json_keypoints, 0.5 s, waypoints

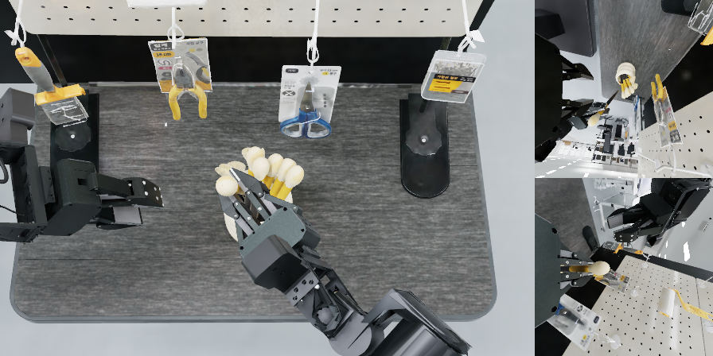R 481 48 289, 79 61 -12, 60 -70 37, 13. L 443 159 305, 20 -72 -66, 22 -62 75, 40. Camera 132 -9 1143, 39 2 -92, 5 -100 0
{"right": {"points": [386.7, -24.6, 304.4, 470.9, 59.9, 283.3, 490.9, 36.5, 295.7]}, "left": {"points": [418.7, 245.2, 384.4, 449.8, 140.0, 327.4, 436.5, 177.1, 282.8]}}

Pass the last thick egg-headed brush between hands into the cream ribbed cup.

{"right": {"points": [417.0, -32.1, 318.1, 505.2, 44.2, 288.2, 517.2, 28.2, 289.2]}, "left": {"points": [419.0, 245.6, 385.0, 450.4, 140.3, 328.2, 437.0, 177.9, 283.0]}}
